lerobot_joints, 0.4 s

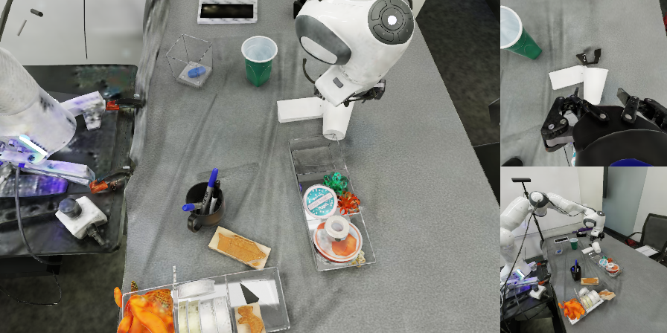R joints 28 57 -45 -83 66 116 63, 739 13 126, 13 35 -93, 97 -22 5, 88. Camera 464 -479 752, 4 45 -89, 100 -8 1
{"j1.pos": 27.5, "j2.pos": 56.7, "j3.pos": -44.6, "j4.pos": -82.7, "j5.pos": 66.1, "j6.pos": 115.7, "j7.pos": 62.6, "grip.pos": 100}

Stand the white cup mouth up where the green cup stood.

{"j1.pos": 25.5, "j2.pos": 60.4, "j3.pos": -42.8, "j4.pos": -77.8, "j5.pos": 67.1, "j6.pos": 114.3, "j7.pos": 68.6, "grip.pos": 100}
